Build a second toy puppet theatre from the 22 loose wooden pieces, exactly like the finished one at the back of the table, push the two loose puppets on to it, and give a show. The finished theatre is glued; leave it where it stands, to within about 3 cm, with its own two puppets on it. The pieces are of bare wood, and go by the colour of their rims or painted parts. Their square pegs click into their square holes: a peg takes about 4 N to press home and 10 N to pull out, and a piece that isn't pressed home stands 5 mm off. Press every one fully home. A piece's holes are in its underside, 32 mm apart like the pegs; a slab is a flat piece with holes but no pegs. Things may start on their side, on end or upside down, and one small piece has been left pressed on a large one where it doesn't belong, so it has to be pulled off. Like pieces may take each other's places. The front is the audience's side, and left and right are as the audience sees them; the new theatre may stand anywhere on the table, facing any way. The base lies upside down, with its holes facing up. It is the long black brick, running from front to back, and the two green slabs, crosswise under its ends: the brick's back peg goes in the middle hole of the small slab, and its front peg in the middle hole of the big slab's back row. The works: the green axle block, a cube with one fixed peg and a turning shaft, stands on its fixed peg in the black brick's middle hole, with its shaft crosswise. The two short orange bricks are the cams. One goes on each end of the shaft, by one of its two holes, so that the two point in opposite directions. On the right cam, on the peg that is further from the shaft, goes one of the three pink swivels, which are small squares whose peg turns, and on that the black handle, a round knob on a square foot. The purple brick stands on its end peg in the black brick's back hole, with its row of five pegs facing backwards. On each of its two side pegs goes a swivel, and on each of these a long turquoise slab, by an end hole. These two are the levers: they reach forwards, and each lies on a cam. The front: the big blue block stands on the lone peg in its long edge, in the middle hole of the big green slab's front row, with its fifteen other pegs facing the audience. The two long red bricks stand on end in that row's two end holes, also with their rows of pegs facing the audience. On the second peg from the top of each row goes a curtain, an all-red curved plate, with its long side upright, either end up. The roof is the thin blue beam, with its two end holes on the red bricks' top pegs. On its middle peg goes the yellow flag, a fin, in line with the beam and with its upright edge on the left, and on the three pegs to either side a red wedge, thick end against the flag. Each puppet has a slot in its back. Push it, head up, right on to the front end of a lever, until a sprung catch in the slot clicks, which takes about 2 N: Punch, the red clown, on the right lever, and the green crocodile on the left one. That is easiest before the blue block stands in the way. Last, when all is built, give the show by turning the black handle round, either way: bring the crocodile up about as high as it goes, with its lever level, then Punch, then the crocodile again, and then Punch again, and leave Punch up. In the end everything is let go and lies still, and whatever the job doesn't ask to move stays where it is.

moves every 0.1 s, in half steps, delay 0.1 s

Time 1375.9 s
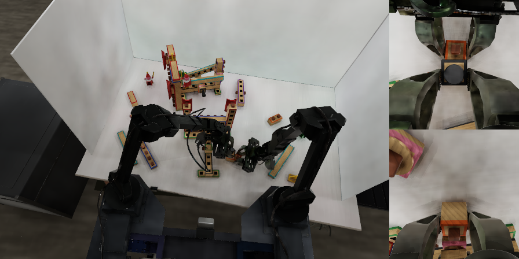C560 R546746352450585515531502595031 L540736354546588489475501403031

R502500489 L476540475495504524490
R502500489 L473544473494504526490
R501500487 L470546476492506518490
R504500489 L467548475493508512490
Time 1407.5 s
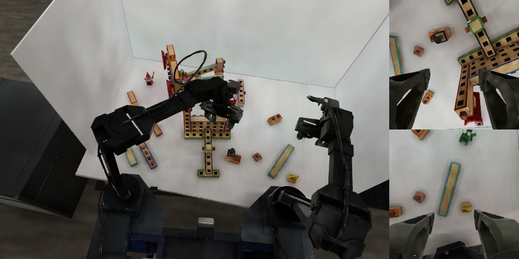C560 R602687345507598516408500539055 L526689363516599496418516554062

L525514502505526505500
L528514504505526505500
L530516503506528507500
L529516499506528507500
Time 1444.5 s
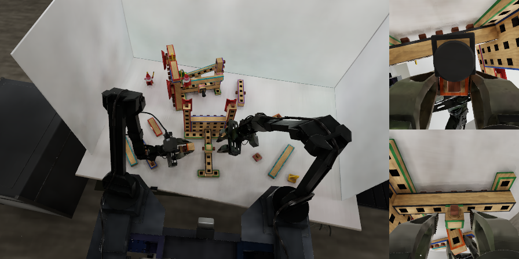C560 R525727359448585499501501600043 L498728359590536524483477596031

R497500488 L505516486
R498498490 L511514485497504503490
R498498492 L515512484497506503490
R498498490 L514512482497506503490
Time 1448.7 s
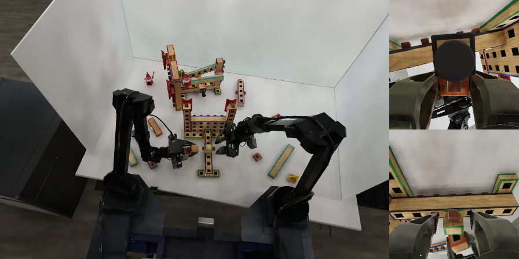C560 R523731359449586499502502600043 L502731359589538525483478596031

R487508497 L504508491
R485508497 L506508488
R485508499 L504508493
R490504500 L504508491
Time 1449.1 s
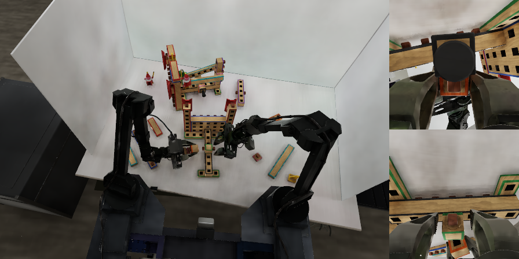C560 R522733359449586500503502600043 L502731359589538525483478596031

R492498500 L504508491
R495496497 L504510489
R495496495 L506508488
R493494496 L506508488
R493496496 L504508491
R495494497 L504508491
R495494495 L504510489
R495494497 L504508491
R495496495 L504508491
R493494496 L504508491
R495494495 L504508491
R495496497 L504508491
R497496495 L504508491
R497496495 L504508493
R495496495 L504508491
R495494497 L504510491
R496498493 L504510491
R495496495 L504508489
R495496495 L504508489
R495494497 L504508493
R495494495 L504508491
R495496497 L504508491
R495496497 L504508491
R497498495 L504508491
R494496493500496502460 L504508491
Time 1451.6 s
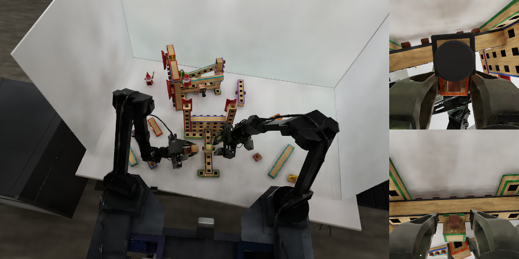C560 R521734359449586500503502600043 L502731359589538525483478596031

R495496495502496501460 L504510491
R495494497502498501472 L504510489
R497496495500498502487 L506508488
R495496495500498502488 L504508491
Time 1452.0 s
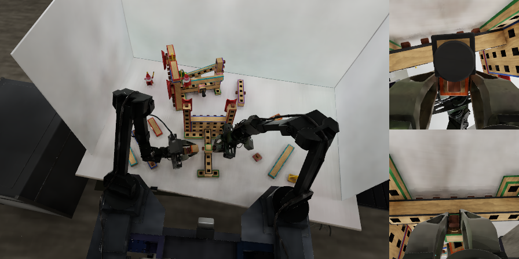C560 R521734359449586500502501600013 L502731359589538525483478596031

R497494497500498502488 L506508490
R497496495 L504508491
R497496495 L504508489
R495492497 L504508491
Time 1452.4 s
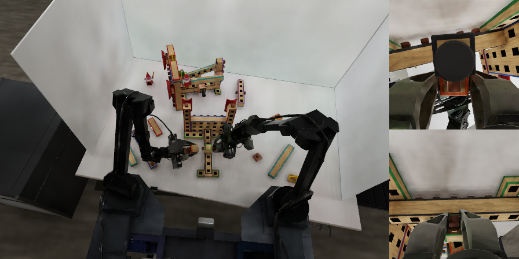C560 R521734359449586500502501600013 L502731359589538525483478596031

R497496495 L506506490
R496496493 L504508489
R497496495 L504510491
R497496495 L504508491
R497496495 L506508492
R497496495 L504508491
R497494497 L504508491
R497494497 L504508489
R497494497 L504508491
R497496495 L504508491
R497496497 L504508493
R497496495 L504510491
R499496494 L504508491
R497494497 L504508491
R497496497 L504510489
R497496495 L504508491
R497494497 L504508491
R497494495 L504510489
R497494497 L504510489
R497496495 L504506493
R497496495 L506508488
R497494495 L504508491
R497494497 L504508493484504500490
R497496495 L505508497473504500490
R497496495 L506508499469506499490
R497496495 L506506501469506499490
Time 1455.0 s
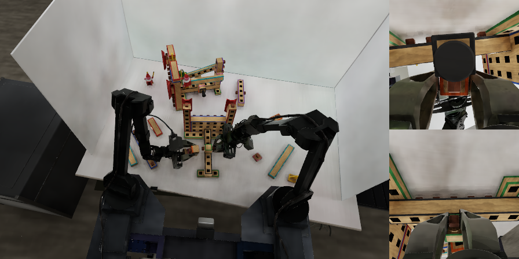C560 R521734359449586500502501600013 L503731358590540519483490598031

R497496495 L510506498482506500490
R499496496 L511504495494506501490
R497496497 L515502492500506500490
R497496495 L515502492
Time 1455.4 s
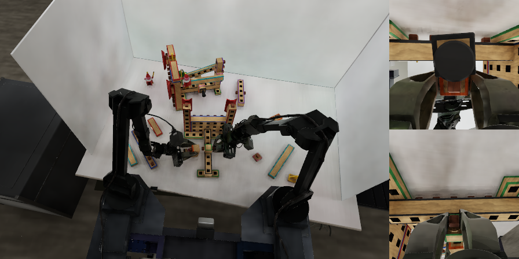C560 R521734359449586500502501600013 L503732358590541514484502599031

R497496497 L515502494502506500490
R497496495 L513502495
R499496494 L513504495
R497496497 L516504496
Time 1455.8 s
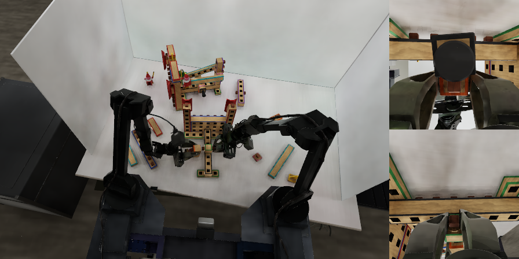C560 R521734359449586500502501600013 L505732358590541514484502599031

R497496497 L513504495
R499496496 L512504497
R497496495 L513504495
R499498496 L515502492
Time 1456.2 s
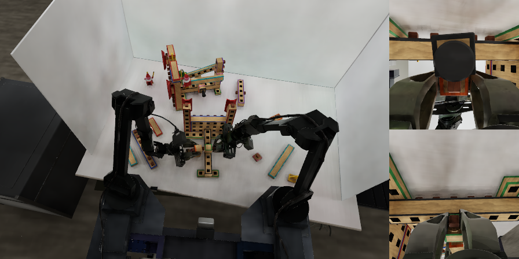C560 R521734359449586500502501600013 L506732358590541513485502599031

R497496497 L515502494
R499496494 L500500500500500500490
R497496495 L500500500
R497496495
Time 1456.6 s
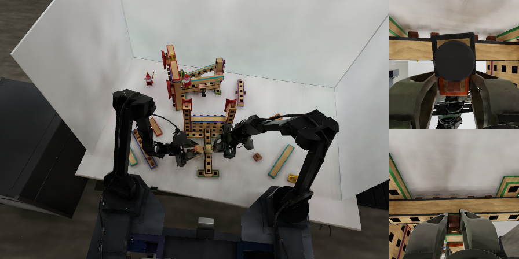C560 R521734359449586500502501600013 L507732358590541513484503599031

R497496497
R488492494 L509500494504506499490
R482488492501496504490 L515498486506512499490
R482490492 L511502495506510499490
R484490491 L505506505504506499490
R484490491 L504508509
R483492490 L503510512504502501490
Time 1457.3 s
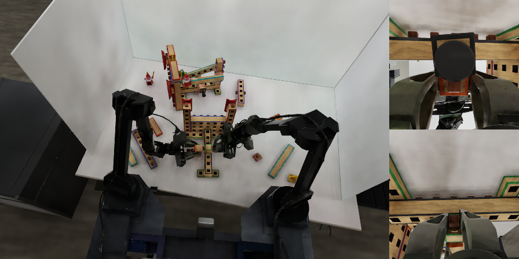C560 R521734359449586500502501600013 L507732358590541512486502599031

R484490491 L501514514
R484490491 L500516516502498501490
R484492491 L500516516
R485492489 L499516513
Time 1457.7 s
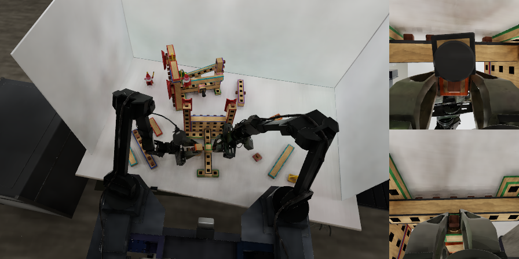C560 R521734359449586500502501600013 L507733360590541513485501599031

R484492491 L501512512
R486492493 L499510513501502498490
R486490491 L500510510503506493490
R485492487 L501510506500508492490
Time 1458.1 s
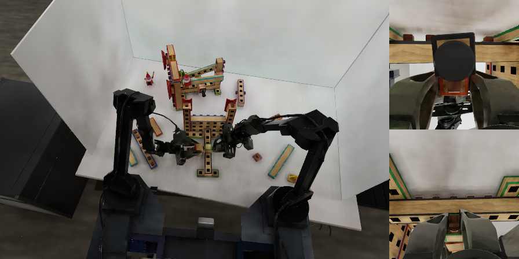C560 R521734359449586500503501600013 L507733360592539511487501599031

R486490491 L503510505502510491490
R483492490 L504510507502510489490
R485492489 L505510505502512489490
R484490491 L505508503502512489490
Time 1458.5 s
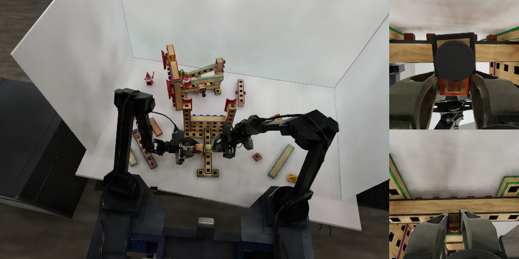C560 R521734359449586500502501600013 L507733360594533506493502600031

R483490490 L504508501498510492490
R484492491 L504506501497508495490
R486492491 L504508499497506495490
R485490489 L505506497495506495490
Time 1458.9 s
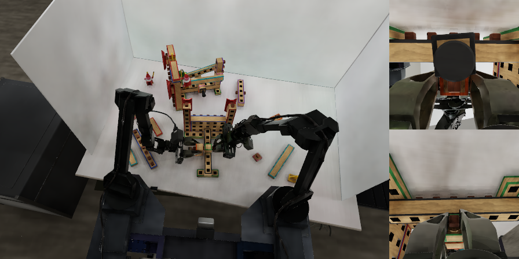C560 R521734359449586500502501600013 L508733360596528501499503600031

R486490491 L505506495495506495490
R485492489 L505504497495506497490
R486492491 L505504497498506499490
R485492489 L507504494504508499490
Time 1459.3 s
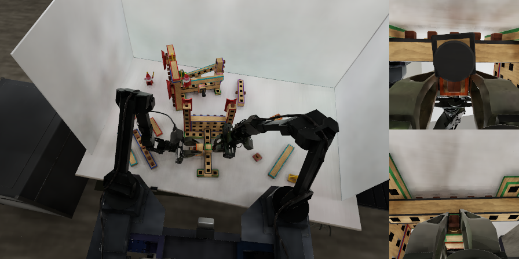C560 R521734359449586500502501600013 L508733360597525499500504600031

R486490491 L507504494506508499490
R484492491 L507504494508506498490
R485492489 L506504492512506497490
R483492490 L508504492512506497490
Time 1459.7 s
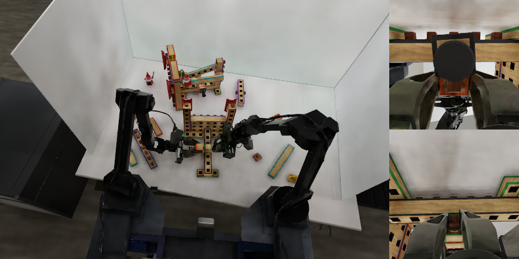C560 R521734359449586500502501600013 L508733360597525498501502600031

R486490491 L510504491505506497490
R486492491 L510502491500506498490
R486492491 L512504489498508499490
R486492491 L514502489496508499490
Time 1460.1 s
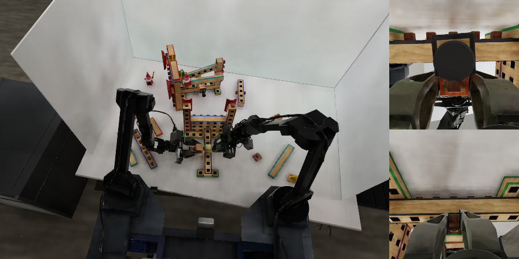C560 R521734359449586500502501600013 L508733360597524498502500600031

R478490487 L517502484498508499490
R472486486501494504490 L524500480500510498490
R468486485501492504490 L528500479501512498490
R461482482501490506490 L530498479503512497490
